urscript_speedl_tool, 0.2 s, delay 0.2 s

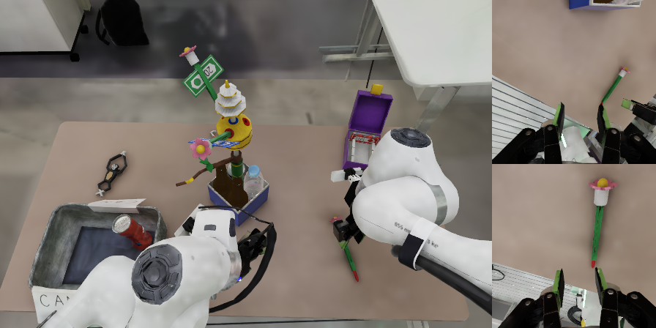R 259 840 286, -9 97 -22, 93 16 32, 43. L 18 736 213, 36 88 32, 64 -48 60, 46. Camera 952, 0 86 51, 100 0 0

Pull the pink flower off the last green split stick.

speedl(in_tool([-0.028, 0.024, 0.032, -0.15, 0.01, 0.14]), a=5) # right
rq_move(130) # right
speedl(in_tool([0.001, 0.002, -0.002, 0.00, 0.00, 0.00]), a=5) # left
rq_move(123) # left
